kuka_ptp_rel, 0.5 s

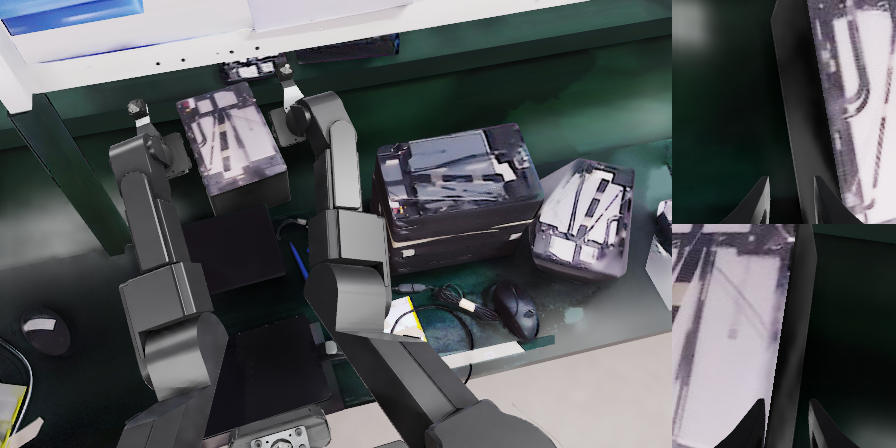R joints -63 -11 -29 -46 12 24 73, 819 -119 112, 53 33 -78, 26 -94 -22, 23. L joints 59 14 15 52 -6 0 -79, 798 87 112, 50 -24 -84, -3 -97 26, 23. Torso joints 140. Base. Camera 100 -23 992, 48 -14 -87, -27 -96 0

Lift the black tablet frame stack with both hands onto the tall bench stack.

R: GRIP(23.6)
L: GRIP(24.3)
SET_base({forward 24.3, left -0.5, turn_left 0.00})
